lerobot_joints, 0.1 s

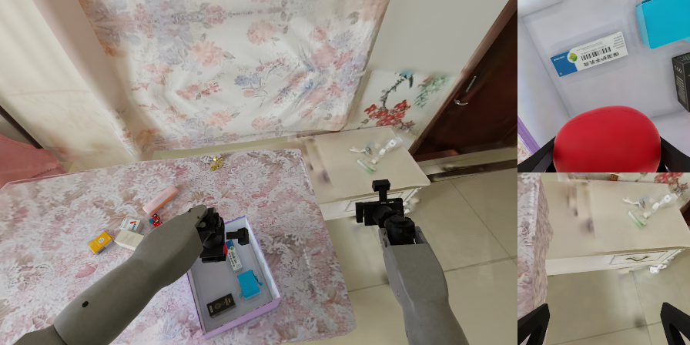R joints 7 -9 0 97 1 -40 1, 587 -295 196, 77 -9 -64, 2 -99 16, 89. L joints 11 40 -40 -100 -46 42 79, 443 209 156, 2 0 -100, -99 -10 -2, 65. Torso joints -65. Base. Camera 158 61 936, 60 2 -80, 2 -100 -2
{"right_j1.pos": 6.6, "right_j2.pos": -8.9, "right_j3.pos": -0.3, "right_j4.pos": 96.8, "right_j5.pos": 1.1, "right_j6.pos": -40.1, "right_j7.pos": 0.7, "right_grip.pos": 99, "left_j1.pos": 10.9, "left_j2.pos": 40.3, "left_j3.pos": -40.0, "left_j4.pos": -100.2, "left_j5.pos": -45.7, "left_j6.pos": 42.4, "left_j7.pos": 78.9, "left_grip.pos": 73, "t1.pos": -65.0, "forward.pos": 0.0, "left.pos": 0.0, "turn_left.pos": 0.0}

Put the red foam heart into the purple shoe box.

{"right_j1.pos": 6.6, "right_j2.pos": -8.9, "right_j3.pos": -0.3, "right_j4.pos": 96.8, "right_j5.pos": 1.1, "right_j6.pos": -40.1, "right_j7.pos": 0.7, "right_grip.pos": 99, "left_j1.pos": 8.1, "left_j2.pos": 40.5, "left_j3.pos": -38.4, "left_j4.pos": -98.9, "left_j5.pos": -44.2, "left_j6.pos": 42.8, "left_j7.pos": 75.4, "left_grip.pos": 66, "t1.pos": -65.0, "forward.pos": 0.0, "left.pos": 0.0, "turn_left.pos": 0.0}
